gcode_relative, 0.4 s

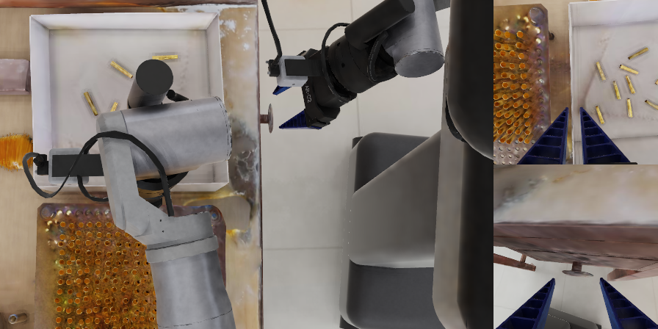R 211 -164 -76, 63 28 -73, 24 -96 -16, 62. L 411 1 96, 31 3 -95, 11 -99 1, 18. Camera 243 110 956, 2 -17 -99, -100 -9 0

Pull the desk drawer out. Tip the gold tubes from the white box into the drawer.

T1 G91 G1 X13.3 Y6.5 Z-19.2 A0.0 B-0.1 C0.1 S61.3
T2 G91 G1 X7.7 Y2.2 Z-27.3 A0.3 B0.1 C0.0 S14.1
